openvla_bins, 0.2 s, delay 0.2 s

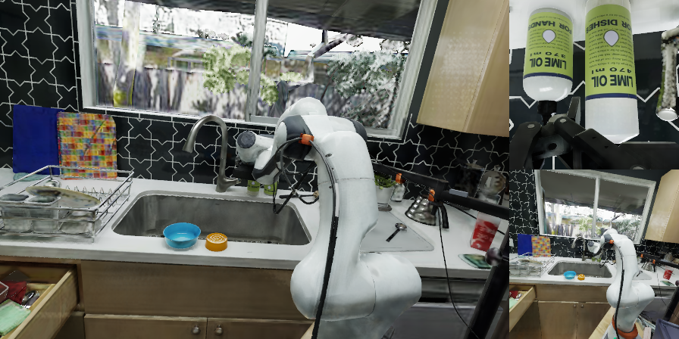R -10 -5 1312, 5 31 95, -98 -17 11, 88. Camera 513, 11 -95 -28

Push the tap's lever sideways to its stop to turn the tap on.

131 129 129 128 128 128 254
